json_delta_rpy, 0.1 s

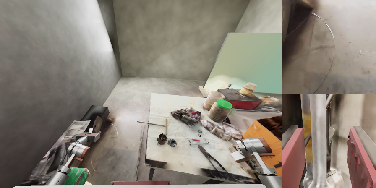R 311 -742 55, 7 -69 -72, 7 -72 69, 23. L 550 421 -15, 75 1 -66, -1 -100 -3, 84. Base. Camera 58 -2 801, 80 0 -61, -1 -100 0

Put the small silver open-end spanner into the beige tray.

{"right": {"grip": 0.38}}
